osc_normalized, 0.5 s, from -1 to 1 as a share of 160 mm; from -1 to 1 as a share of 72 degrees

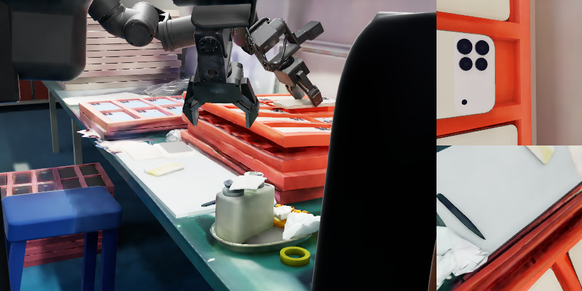R 226 -276 189, 29 47 -84, 85 -53 -1, 89. L 608 14 154, 60 -2 -80, -2 -100 0, 79. Camera -166 -1130 403, 40 88 -26, 91 -41 1

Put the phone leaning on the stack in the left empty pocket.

[0.000, 0.000, 0.000, 0.000, 0.000, 0.000, -0.68, 0.004, 0.004, -0.004, 0.004, -0.001, 0.003, -0.26]
